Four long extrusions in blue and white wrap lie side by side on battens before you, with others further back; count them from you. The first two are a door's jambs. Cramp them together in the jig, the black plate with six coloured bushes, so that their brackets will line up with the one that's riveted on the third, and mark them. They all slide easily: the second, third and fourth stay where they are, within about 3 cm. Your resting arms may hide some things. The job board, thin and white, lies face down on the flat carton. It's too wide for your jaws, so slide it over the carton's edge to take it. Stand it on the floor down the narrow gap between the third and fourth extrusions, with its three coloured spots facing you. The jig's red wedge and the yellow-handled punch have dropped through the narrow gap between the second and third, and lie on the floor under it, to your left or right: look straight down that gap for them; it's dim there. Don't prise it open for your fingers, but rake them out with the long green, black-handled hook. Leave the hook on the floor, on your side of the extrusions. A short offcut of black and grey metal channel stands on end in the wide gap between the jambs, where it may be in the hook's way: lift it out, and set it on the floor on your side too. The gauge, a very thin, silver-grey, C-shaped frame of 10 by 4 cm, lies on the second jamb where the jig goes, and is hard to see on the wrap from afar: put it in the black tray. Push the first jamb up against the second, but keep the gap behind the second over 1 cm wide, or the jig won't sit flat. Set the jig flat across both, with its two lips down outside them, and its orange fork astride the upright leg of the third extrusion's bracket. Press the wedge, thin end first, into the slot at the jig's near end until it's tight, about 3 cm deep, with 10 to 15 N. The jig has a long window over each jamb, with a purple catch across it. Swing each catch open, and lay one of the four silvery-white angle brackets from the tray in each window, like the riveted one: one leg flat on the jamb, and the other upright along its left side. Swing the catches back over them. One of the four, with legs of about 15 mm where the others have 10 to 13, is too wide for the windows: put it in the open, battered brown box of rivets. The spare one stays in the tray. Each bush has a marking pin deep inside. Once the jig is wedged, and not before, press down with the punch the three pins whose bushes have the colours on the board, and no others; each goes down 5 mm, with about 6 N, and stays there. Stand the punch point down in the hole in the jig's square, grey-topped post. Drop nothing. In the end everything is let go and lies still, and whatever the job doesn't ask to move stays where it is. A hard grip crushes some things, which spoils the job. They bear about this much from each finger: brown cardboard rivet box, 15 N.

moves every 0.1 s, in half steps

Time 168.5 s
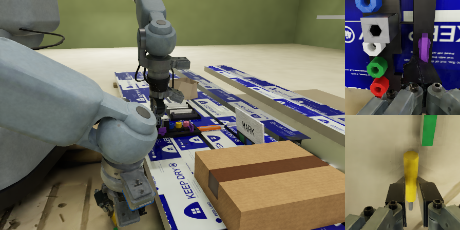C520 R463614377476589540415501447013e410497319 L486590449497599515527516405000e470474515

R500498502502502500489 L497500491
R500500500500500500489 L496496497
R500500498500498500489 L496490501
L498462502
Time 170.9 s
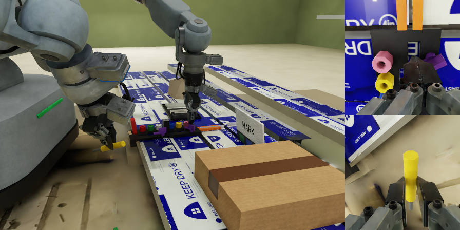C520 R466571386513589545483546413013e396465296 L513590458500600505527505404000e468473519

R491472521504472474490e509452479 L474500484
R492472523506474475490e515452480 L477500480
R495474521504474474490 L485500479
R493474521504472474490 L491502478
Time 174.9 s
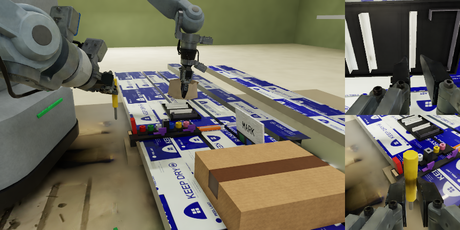C520 R464544411522549584597499476013e399454291 L509578511493600496522497402015e452449549

L504498501
hold
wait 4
L494524499
L488550496
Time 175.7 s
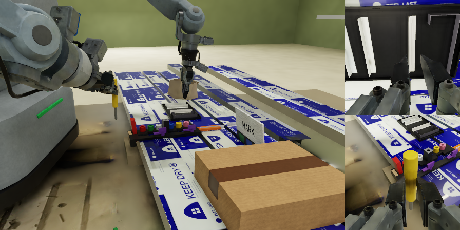C520 R464544411522549584597499476013e399454291 L511579511494600496522497402015e453450549

L478564497
L480562499
L488548502e521506481
L490538502e525500482
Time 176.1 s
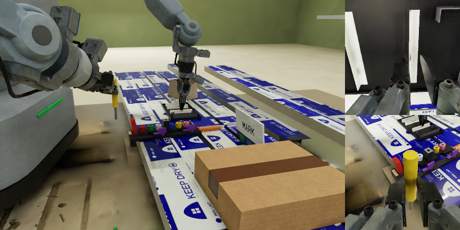C520 R464544411522549584597499476013e399454291 L507591509493600495522497402015e456454545

L497518508
L499506504
L502500500500500500484
L502500500500502500484
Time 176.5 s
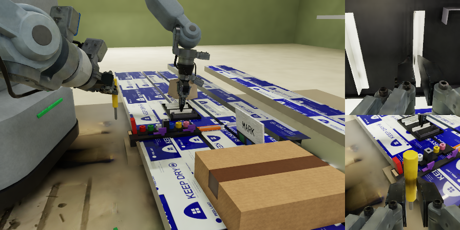C520 R464544411522549584597499476013e399454291 L507593510493600496522497402008e457454544

L500500500500500500491
hold
hold
hold
L499456496
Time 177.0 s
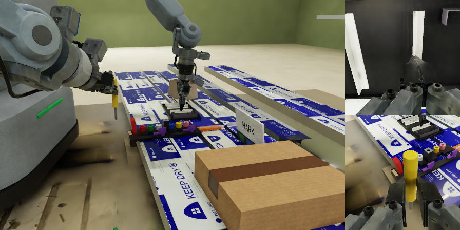C520 R464544411522549584597499476013e399454291 L507593510493600496522498402000e457454544

L499410492
L510416463
L510448435
L502478423
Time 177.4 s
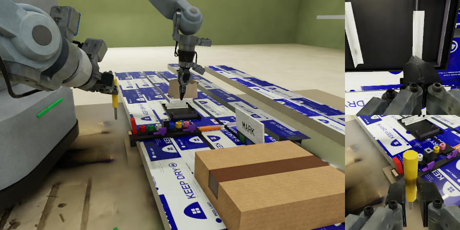C520 R464544411522549584597499476013e399454291 L507579505492600496522498403000e456447547

L503486428498498500500
L503490428
L505492430
L505492428
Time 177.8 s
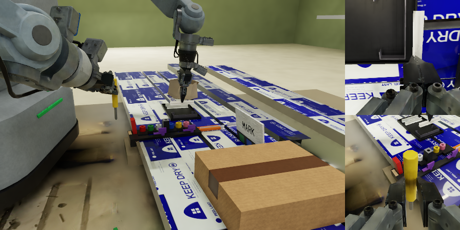C520 R464544411522549584597499476013e399454291 L507577489492600496523498403000e461449542

L505492428500498500500
L505492428
L503492428
L502492432498498500500e510532477
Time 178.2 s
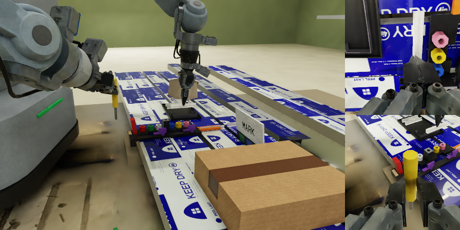C520 R464544411522549584597499476013e399454291 L508576477492600496525498403000e466450537

L501494429e506542477
L499496427
L499496427500498500500
L502498458
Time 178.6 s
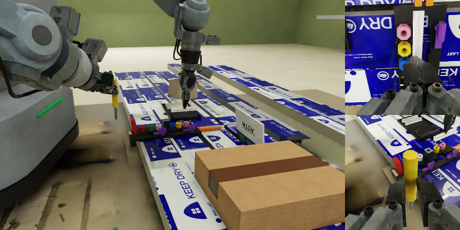C520 R464544411522549584597499476013e399454291 L509574462493600496526498403000e469457531

L496516471e490546486
L495530477e484558487
L485532467
L491526482
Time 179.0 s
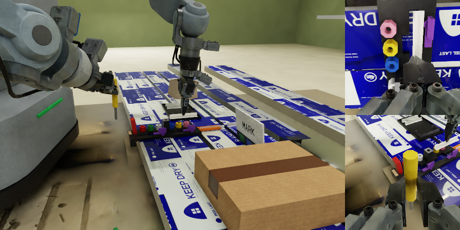C520 R464544411522549584597499476013e399454291 L508579458493600496526498403000e467464527

L497524493
L494522497e482534497
L494520499e480536499
L491518495
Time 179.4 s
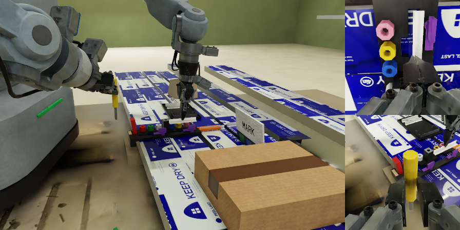C520 R464544411522549584597499476013e399454291 L507583457493600496526498403000e465469526

L496516497
L497516495
L494516497e488522498
L494510499e488518500
